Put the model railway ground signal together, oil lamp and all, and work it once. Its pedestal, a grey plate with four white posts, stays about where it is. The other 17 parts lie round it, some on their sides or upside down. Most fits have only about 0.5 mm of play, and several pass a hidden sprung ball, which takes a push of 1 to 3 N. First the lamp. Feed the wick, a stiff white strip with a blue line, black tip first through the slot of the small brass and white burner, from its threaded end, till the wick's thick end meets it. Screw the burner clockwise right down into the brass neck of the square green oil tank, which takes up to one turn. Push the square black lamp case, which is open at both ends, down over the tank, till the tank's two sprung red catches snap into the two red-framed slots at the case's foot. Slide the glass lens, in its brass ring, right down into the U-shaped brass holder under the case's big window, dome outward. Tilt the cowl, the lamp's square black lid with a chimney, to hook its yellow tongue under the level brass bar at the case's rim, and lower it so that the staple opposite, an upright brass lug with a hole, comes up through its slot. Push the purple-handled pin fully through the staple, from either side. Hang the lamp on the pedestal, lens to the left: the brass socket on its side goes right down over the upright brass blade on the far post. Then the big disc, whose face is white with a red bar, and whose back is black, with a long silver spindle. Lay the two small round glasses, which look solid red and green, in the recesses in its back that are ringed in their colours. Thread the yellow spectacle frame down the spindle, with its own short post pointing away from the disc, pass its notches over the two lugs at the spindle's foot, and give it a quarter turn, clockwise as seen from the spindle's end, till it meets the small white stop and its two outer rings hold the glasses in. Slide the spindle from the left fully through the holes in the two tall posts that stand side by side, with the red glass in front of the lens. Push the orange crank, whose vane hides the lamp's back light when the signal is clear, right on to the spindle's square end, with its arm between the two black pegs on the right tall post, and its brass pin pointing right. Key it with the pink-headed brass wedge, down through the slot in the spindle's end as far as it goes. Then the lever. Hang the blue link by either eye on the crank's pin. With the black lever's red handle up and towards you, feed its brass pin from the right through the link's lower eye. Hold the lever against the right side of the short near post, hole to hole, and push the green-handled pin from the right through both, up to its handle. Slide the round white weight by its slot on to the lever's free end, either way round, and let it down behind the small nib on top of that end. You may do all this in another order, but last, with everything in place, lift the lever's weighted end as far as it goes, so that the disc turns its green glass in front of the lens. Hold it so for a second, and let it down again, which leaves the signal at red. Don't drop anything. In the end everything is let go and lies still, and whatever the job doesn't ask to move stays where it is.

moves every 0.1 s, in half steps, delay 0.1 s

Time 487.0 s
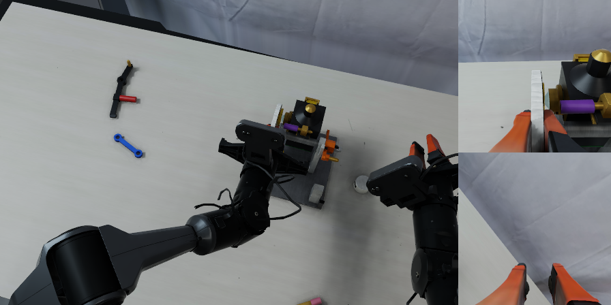C565 R583663330518525595564424508020 L517683351529540587595498469008

R504492493499504506500
R504494493
R505494495
R503494495
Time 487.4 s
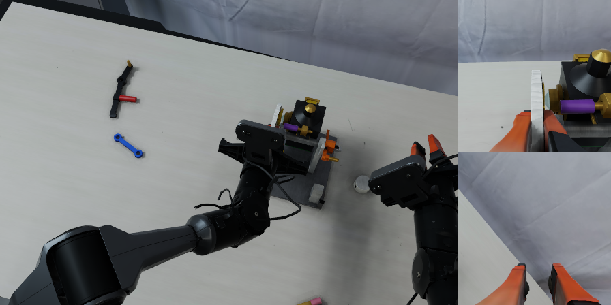C565 R583662330519526595566425508020 L517683351529540587595498469008

R503494495
R503496495
R503498497
hold
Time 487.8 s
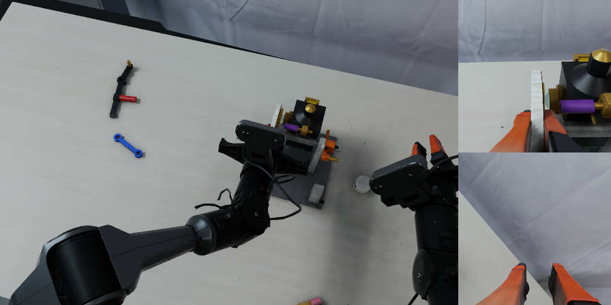C565 R583662329519526595566426507020 L517683351529540587595498469008

hold
hold
L502500500500502500529
L502502500500502500529
L503504497500502500517
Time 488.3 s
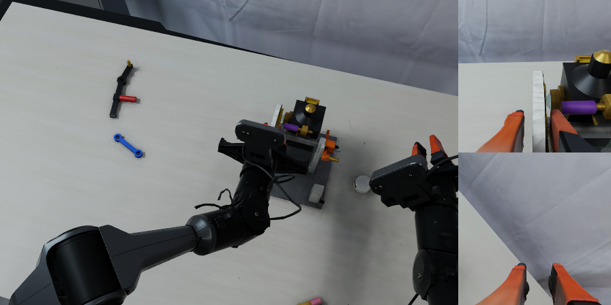C565 R583662329519526595566426507020 L517683351528540587595499470035

L505504497
L505506497
L503506497
L500498490
L495492481
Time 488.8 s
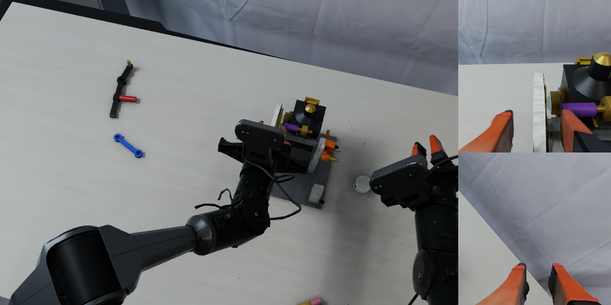C565 R583662329519526595567426507020 L517683351528540587595499470037

L491480471
L491466463
L495450462499502494500
L499440463497504488500
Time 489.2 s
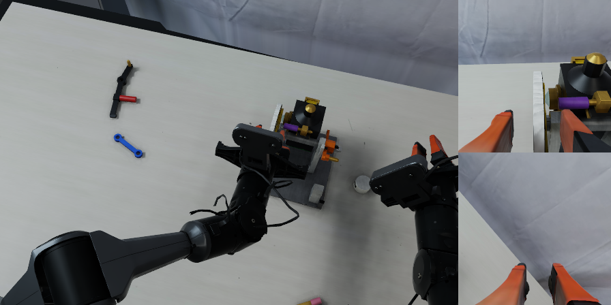C565 R583662329519526595567426507020 L516678347529539587595498469037

L510434481497510478500
L520434497495514470500
L536440512491520463500
L541442525491524461500
